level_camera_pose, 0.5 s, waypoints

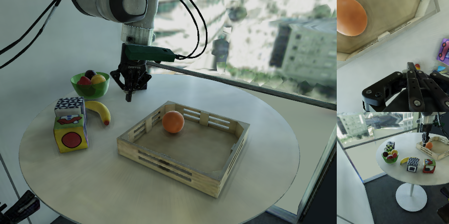R -118 316 644, -16 98 -9, -85 -19 -49, 0. Camera 432, 1 49 87, 100 -2 0
R471579411484598491415481451000

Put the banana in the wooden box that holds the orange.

R451585428484598492414482452060
